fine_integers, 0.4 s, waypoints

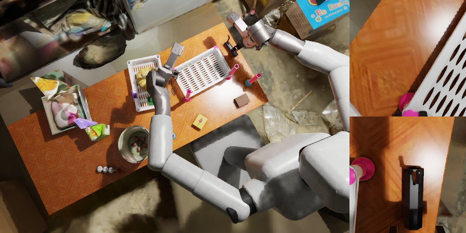R 543 -177 86, 17 2 -99, 14 -99 0, 43. L 590 163 78, 25 -36 -90, -82 -57 0, 19. Camera 280 312 1258, 8 -4 -100, -46 -89 0
54332,-17675,8587,-31102,-2200,-2673,4330,59044,16339,7775,25453,-13234,5934,1947

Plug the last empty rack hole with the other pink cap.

54332,-17686,8586,-31097,-2219,-2678,4444,59118,16218,7688,26175,-13647,4616,3202
